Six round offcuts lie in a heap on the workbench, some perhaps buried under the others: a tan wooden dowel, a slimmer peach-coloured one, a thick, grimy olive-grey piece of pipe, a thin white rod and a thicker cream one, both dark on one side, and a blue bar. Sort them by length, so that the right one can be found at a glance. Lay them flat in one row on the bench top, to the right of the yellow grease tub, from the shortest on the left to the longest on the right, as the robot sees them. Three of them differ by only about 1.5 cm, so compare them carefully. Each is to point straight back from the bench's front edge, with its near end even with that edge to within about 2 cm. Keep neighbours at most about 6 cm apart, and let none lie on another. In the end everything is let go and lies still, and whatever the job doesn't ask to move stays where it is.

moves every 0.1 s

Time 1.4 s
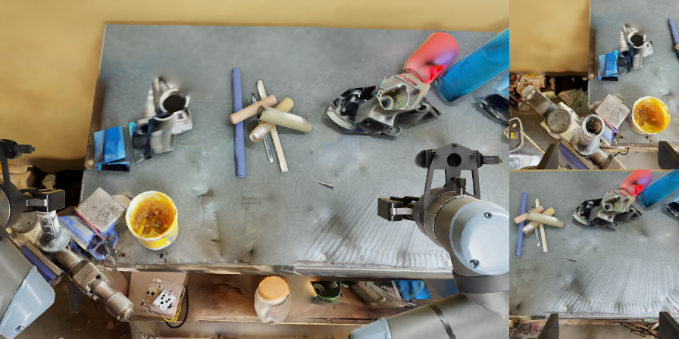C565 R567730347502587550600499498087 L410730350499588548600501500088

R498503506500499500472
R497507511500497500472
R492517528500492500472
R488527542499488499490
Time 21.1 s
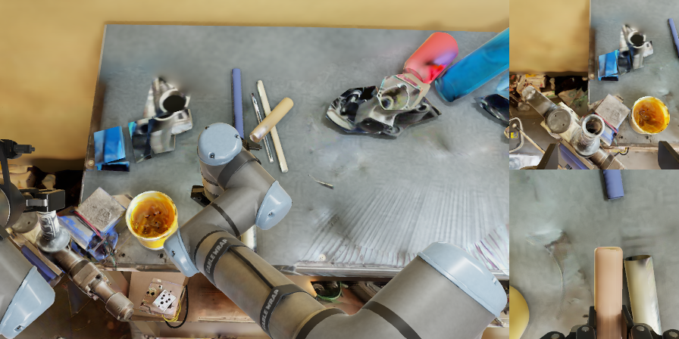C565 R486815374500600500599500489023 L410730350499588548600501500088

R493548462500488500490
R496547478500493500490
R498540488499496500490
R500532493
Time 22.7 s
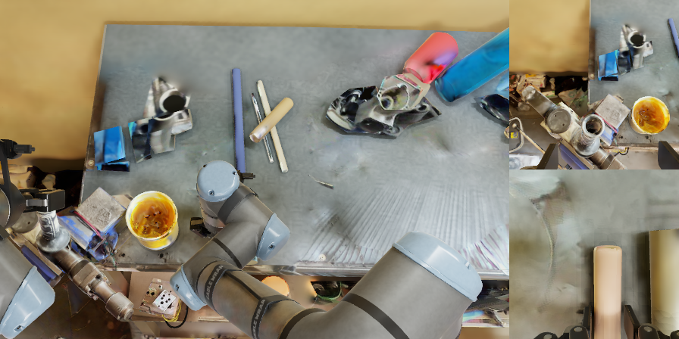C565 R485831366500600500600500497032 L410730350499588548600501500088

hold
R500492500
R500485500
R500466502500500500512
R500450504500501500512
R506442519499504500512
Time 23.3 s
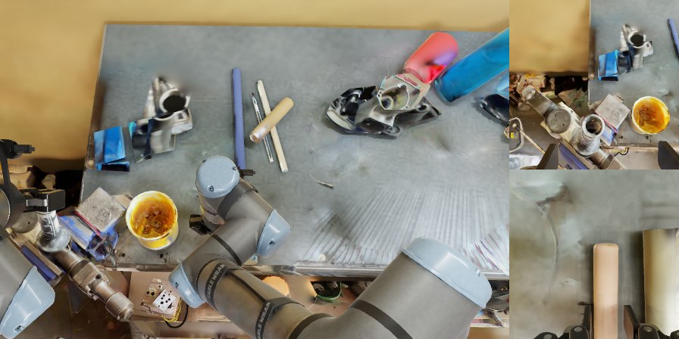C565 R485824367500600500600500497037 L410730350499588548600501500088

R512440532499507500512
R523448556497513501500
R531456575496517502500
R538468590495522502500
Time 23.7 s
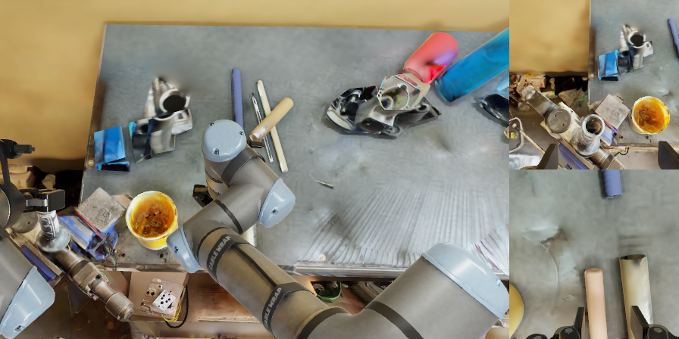C565 R489812378499600497599500488044 L410730350499588548600501500088

R543478600494525502500
R545485605494528502500
R547489608493529502500
R547492609494529503500
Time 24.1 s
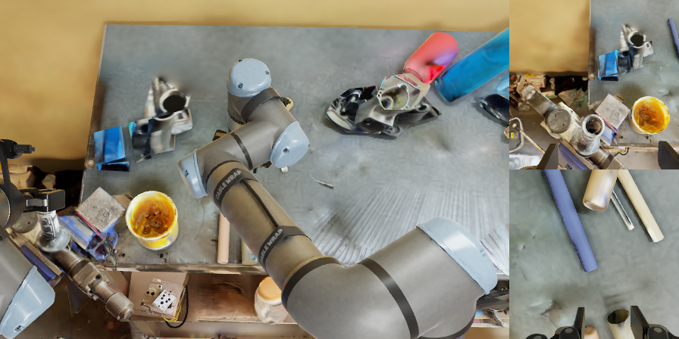C565 R498808403497600492594500467044 L410730350499588548600501500088

R548493609494528503500
R544494600495524502500
R540495590495520502500
R532496570497515501500
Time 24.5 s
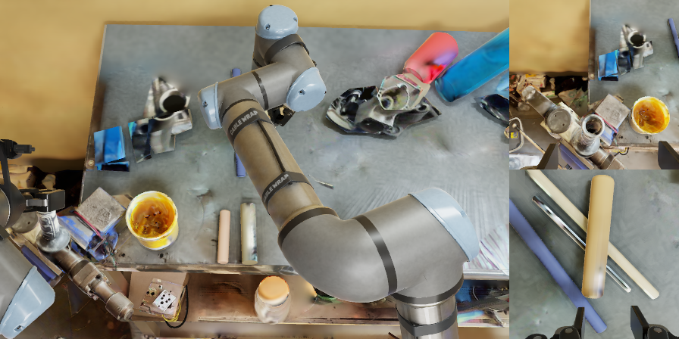C565 R507806428493599489585500448044 L410730350499588548600501500088

R524497552498510501500
R516498534499506500500
R510498522499504500500
R506498513
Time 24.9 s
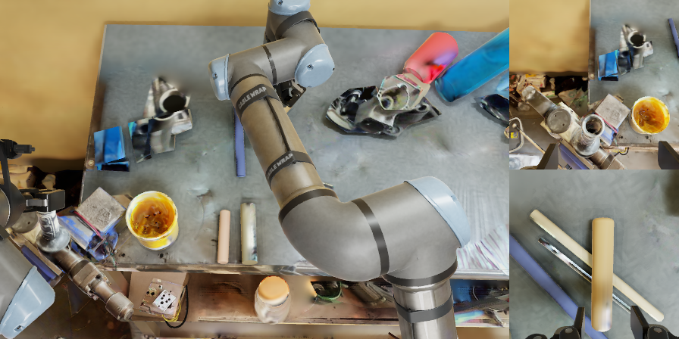C565 R512806438492599488582500443044 L410730350499588548600501500088

R504498507
R502499504
R501499502
hold
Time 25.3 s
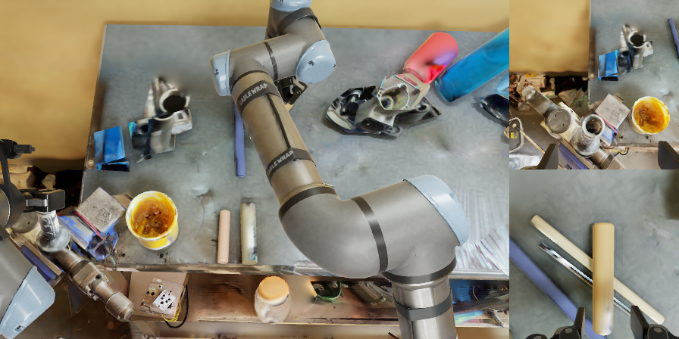C565 R512806439492599488581499442044 L410730350499588548600501500088

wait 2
R502506502
R503513504499500501500
R504532505497500503500
R503549505496501504500
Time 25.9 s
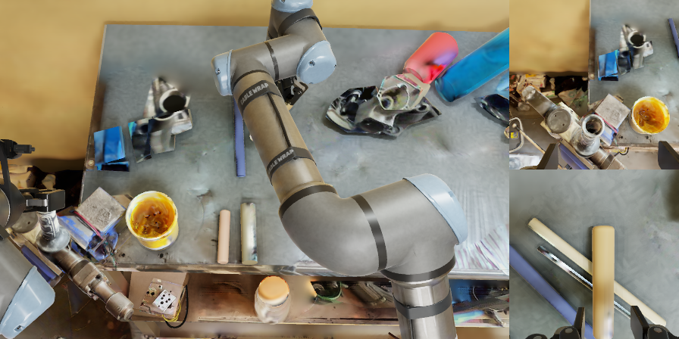C565 R513809440491599487581499441044 L410730350499588548600501500088

R501554502496501504500
R499554499497501503500
R498546497
R497537496
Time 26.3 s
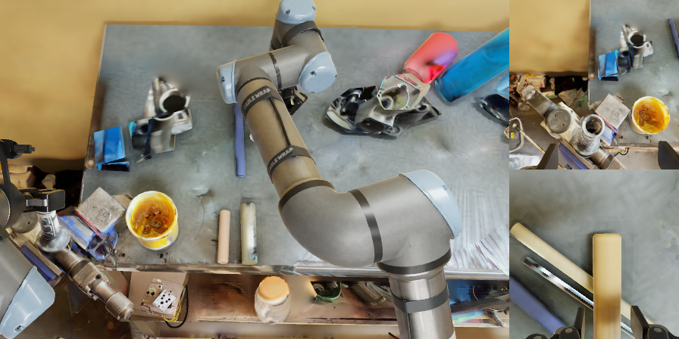C565 R513821441488598484581500441044 L410730350499588548600501500088

R498526496
R498518497
R498512497
R499507498
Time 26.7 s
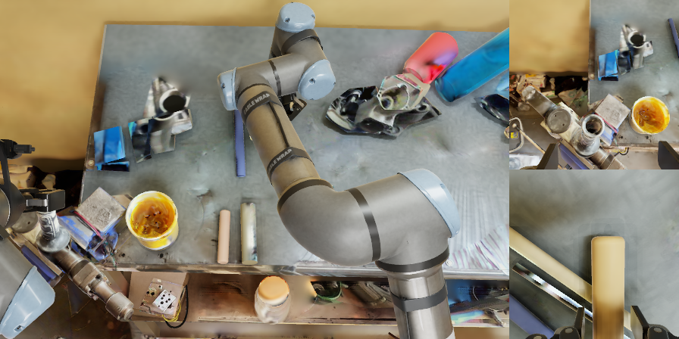C565 R513826440488598484580500441044 L410730350499588548600501500088

R499504498500499500460
R499502498500499500460
R499498499500499500460
R498494499
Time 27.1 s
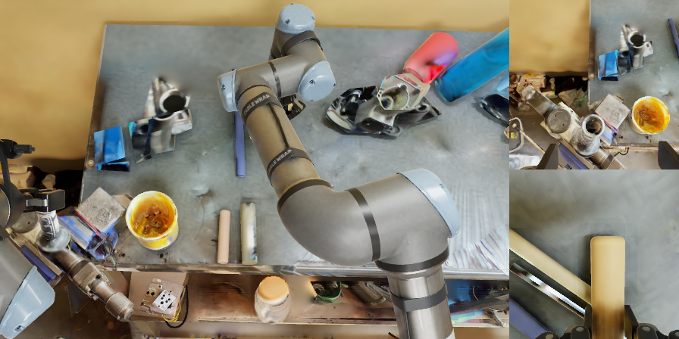C565 R513827440488598484581500441030 L410730350499588548600501500088

R499482500504500497470
R500470500507500494471
R500461501511500491471
R501457501514500489471
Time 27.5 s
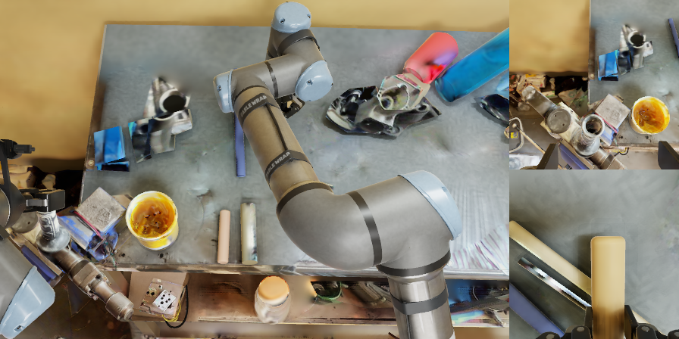C565 R513821440492599488581500441030 L410730350499588548600501500088

R500462501513500490490
R500468501511500492490
R500477501507500495490
R500484501505500497490
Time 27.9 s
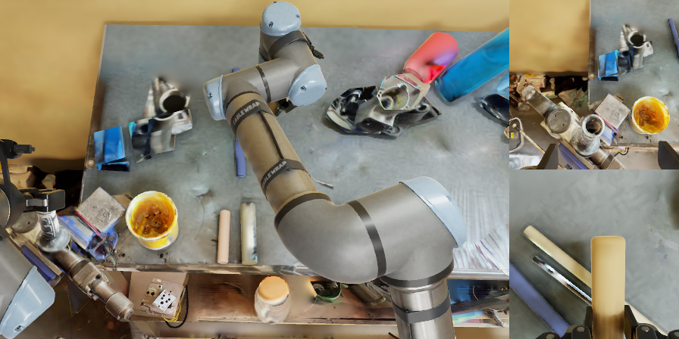C565 R513814440499600497581499441030 L410730350499588548600501500088

R500490501503500498490
R500493500
R500495500
R500496500
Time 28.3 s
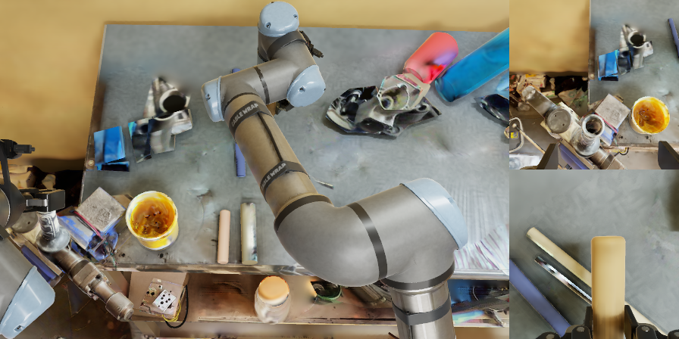C565 R513812440500600499581500441030 L410730350499588548600501500088

R500497500
hold
hold
hold
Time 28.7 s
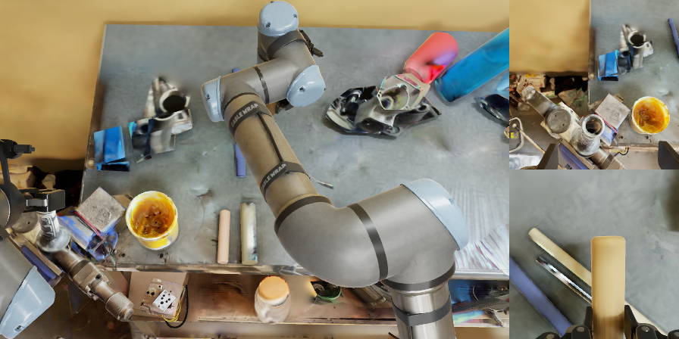C565 R513812440500600500581500441030 L410730350499588548600501500088

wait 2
R500501494
R499501487499498500490
R498500467500494500490
R497500449500490500490
R496499426500483500490
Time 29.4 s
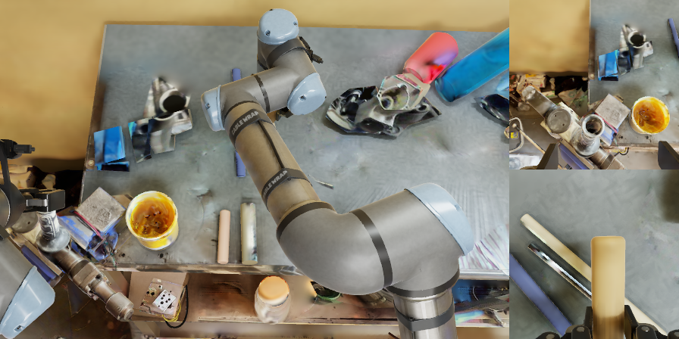C565 R512812433500600499583499444029 L410730350499588548600501500088

R496499410500478500490
R496499398500473500490
R496499391500469500490
R496501388500468500490
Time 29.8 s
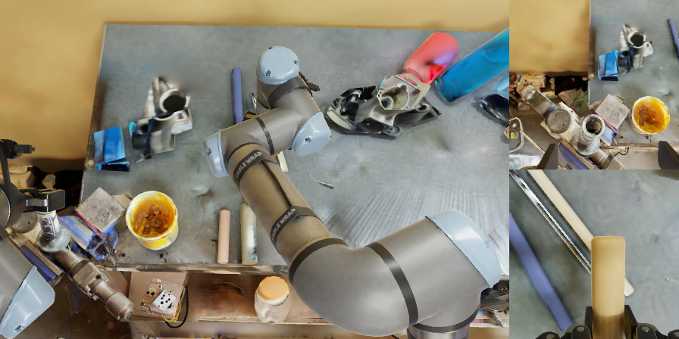C565 R512811410500600500593500463029 L410730350499588548600501500088

R496503386500467500490
R497510390500470500490
R497517395500473500490
R498530416500480500490
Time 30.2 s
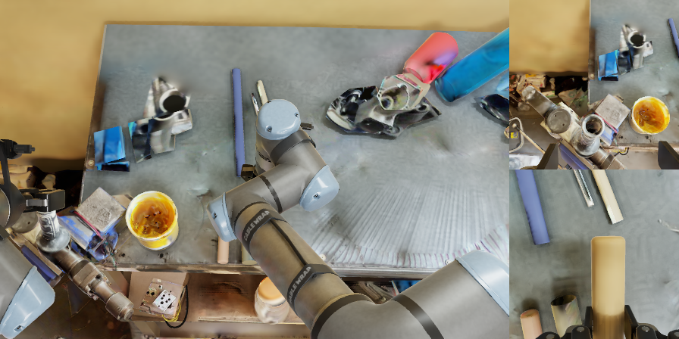C565 R512813384500600500599500488030 L410730350499588548600501500088

R499540436500486500490
R499544459500491500490
R500544476500495500490
R500537487
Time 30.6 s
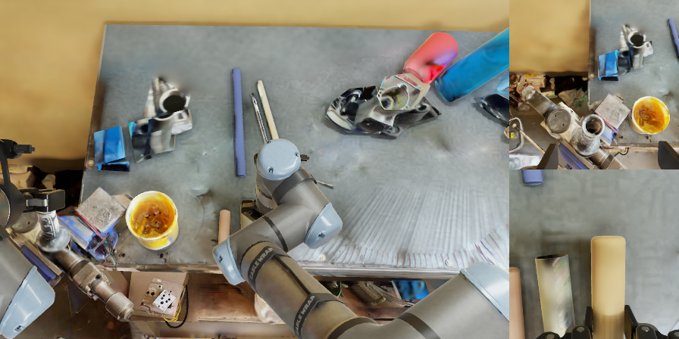C565 R512822372500600500600500497030 L410730350499588548600501500088

R500531494
R500523497
R500517499
R500511499500500500514
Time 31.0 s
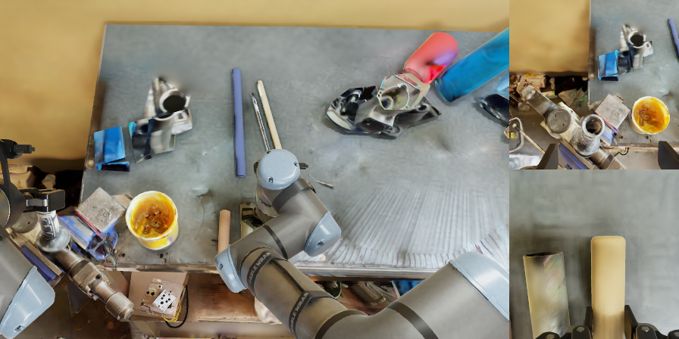C565 R512828371500600500600500497030 L410730350499588548600501500088

R500507499500500500509
R500504499500500500509
R500503499500500500509
R500502500500500500506
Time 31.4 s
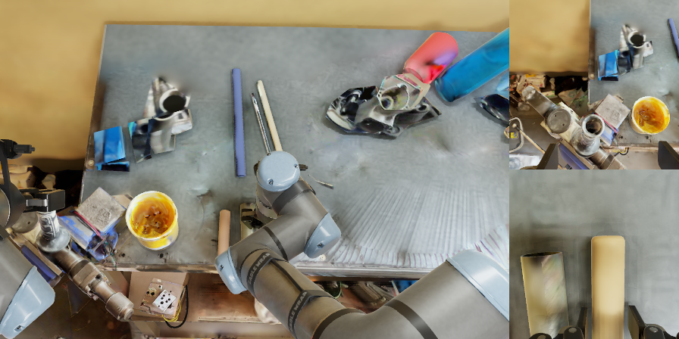C565 R512829371500600500600500498039 L410730350499588548600501500088

hold
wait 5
R500493500
R501485500
R500468501
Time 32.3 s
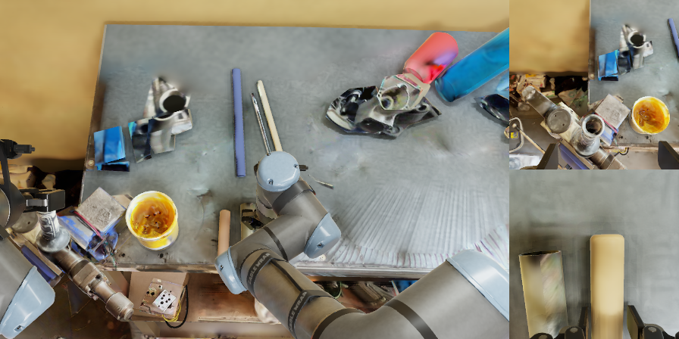C565 R512829370500600500600500498038 L410730350499588548600501500088

R499451504
R496445518
R493442532
R487450556500499500500
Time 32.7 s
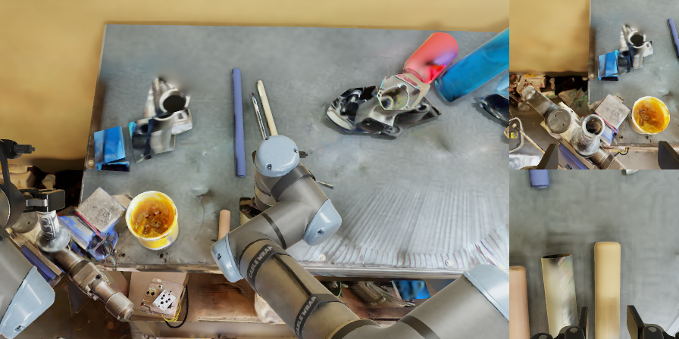C565 R511817374500600500600500498038 L410730350499588548600501500088

R483458576500498500500
R479470593500497500500
R477479603500496500500
R476486609500496500500
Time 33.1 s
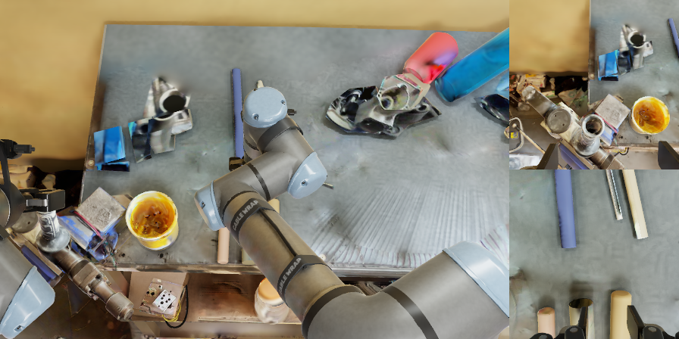C565 R505809394500600500600500500038 L410730350499588548600501500088

R475490612500496500500
R475493613500497500500
R475494613500497500500
R478495602
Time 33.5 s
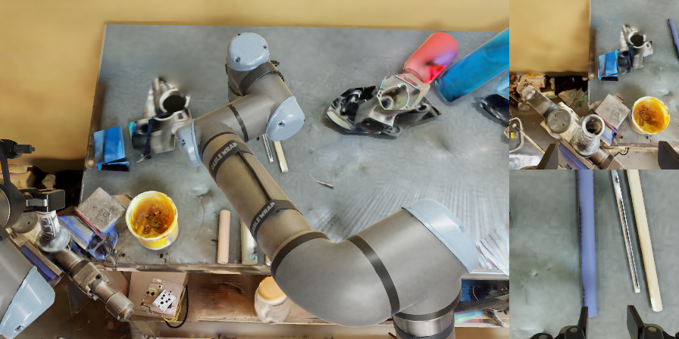C565 R497807421500600500600500503038 L410730350499588548600501500088

R481496591
R486497570
R490498552
R494499534
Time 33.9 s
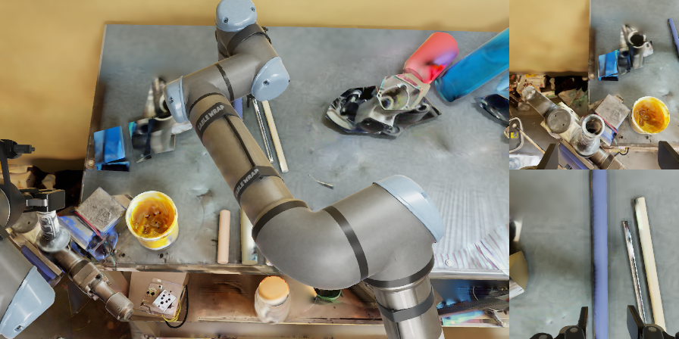C565 R493806440500600500600500504038 L410730350499588548600501500088

R496499522
R498499513
R500499507
R500499504
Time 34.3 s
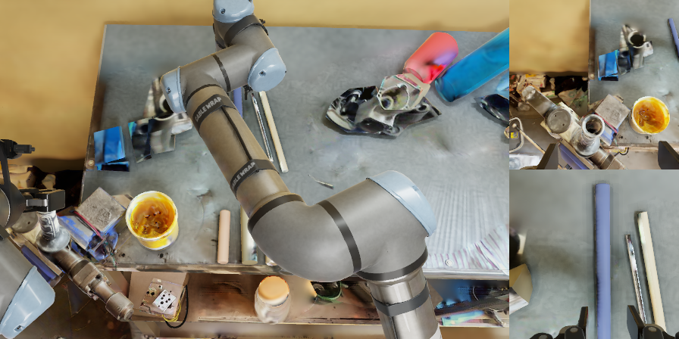C565 R492806443500600500600500504038 L410730350499588548600501500088

R501500502
hold
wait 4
R500506498
R500512498
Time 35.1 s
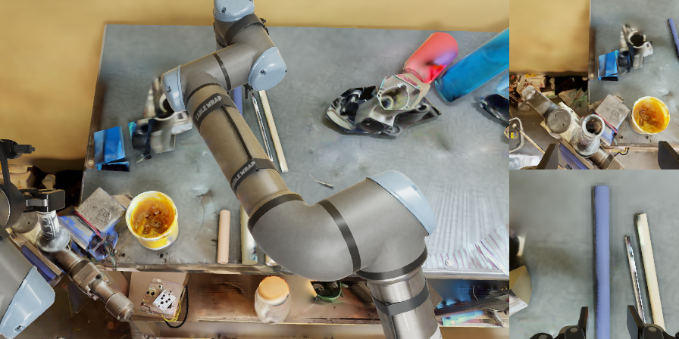C565 R492806444500600500600500504038 L410730350499588548600501500088

R500529496500499500500
R500544494
R500557495
R500565495
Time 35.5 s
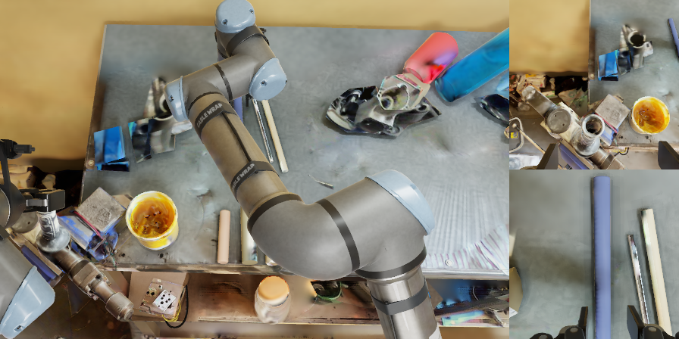C565 R492815443500600500600500504038 L410730350499588548600501500088

R499559496
R499551497
R499539498
R499530498
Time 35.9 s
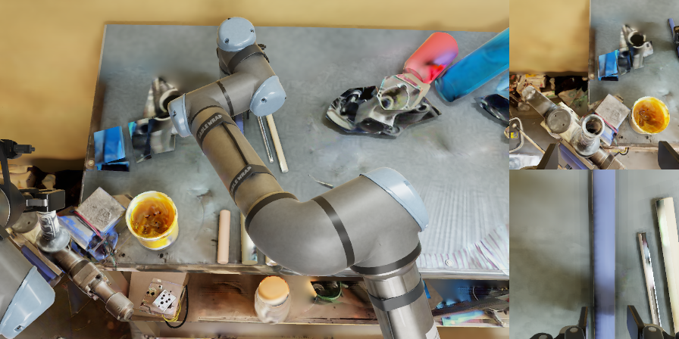C565 R493828443500600500600500505038 L410730350499588548600501500088

R499521499
R499515499
R499509499
R499506499
